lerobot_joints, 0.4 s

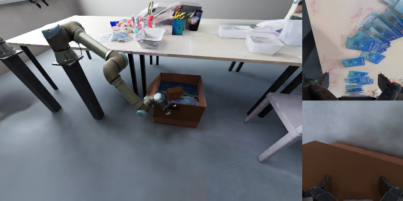R joints -14 25 22 -163 -67 -109, 25 -1184 -475, 28 -48 -83, -10 85 -52, 87. L joints 63 -100 119 -128 -121 56, 416 93 274, 3 -57 -82, 100 6 0, 87. Camera -739 -1131 450, 68 15 -72, 20 -98 -2
{"right_j1.pos": -14.3, "right_j2.pos": 25.0, "right_j3.pos": 22.3, "right_j4.pos": -163.1, "right_j5.pos": -66.8, "right_j6.pos": -108.5, "right_grip.pos": 100, "left_j1.pos": 63.5, "left_j2.pos": -99.9, "left_j3.pos": 118.9, "left_j4.pos": -128.5, "left_j5.pos": -120.6, "left_j6.pos": 55.6, "left_grip.pos": 100}

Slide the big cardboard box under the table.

{"right_j1.pos": -13.7, "right_j2.pos": 24.2, "right_j3.pos": 23.4, "right_j4.pos": -163.7, "right_j5.pos": -66.9, "right_j6.pos": -108.1, "right_grip.pos": 100, "left_j1.pos": 63.5, "left_j2.pos": -99.9, "left_j3.pos": 118.9, "left_j4.pos": -128.5, "left_j5.pos": -120.6, "left_j6.pos": 55.6, "left_grip.pos": 100}
